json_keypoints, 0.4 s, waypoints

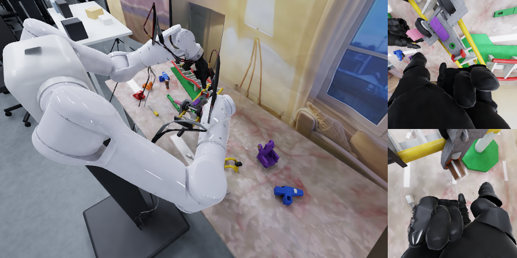R 475 -138 115, 70 59 -40, 39 17 91, 38, tips -21 -126 181, -17 -177 185, -18 -134 104, -4 -136 98, 14 -135 95. L 518 6 243, -31 -75 -59, 77 18 -62, 39, tips 3 129 197, 6 179 186, 1 131 108, 14 131 99, 30 132 94. Camera 39 -550 773, 39 54 -75, 81 -59 0
{"right": {"points": [390.9, -209.2, 163.8, 463.6, -143.2, 88.9, 486.0, -133.7, 141.5], "thumb": [-20.6, -126.2, 181.4], "index": [-17.2, -176.6, 185.0], "middle": [-17.8, -134.1, 104.2], "ring": [-4.1, -136.1, 97.9], "little": [13.5, -134.6, 95.2]}, "left": {"points": [555.0, 95.9, 313.5, 540.8, 11.4, 224.5, 495.7, 1.1, 260.9], "thumb": [2.7, 128.6, 197.3], "index": [5.9, 178.6, 185.6], "middle": [0.9, 130.6, 108.2], "ring": [14.0, 130.7, 98.6], "little": [30.2, 131.7, 94.0]}}

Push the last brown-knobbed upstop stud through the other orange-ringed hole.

{"right": {"points": [390.9, -209.3, 163.9, 463.0, -143.6, 87.5, 486.5, -133.4, 142.9], "thumb": [-19.9, -126.9, 181.2], "index": [-16.6, -175.7, 184.6], "little": [13.6, -134.6, 95.3]}, "left": {"points": [555.1, 212.3, 370.5, 548.1, 156.5, 260.2, 491.2, 154.4, 281.7], "thumb": [2.8, 128.5, 197.3], "index": [6.0, 178.5, 185.5]}}
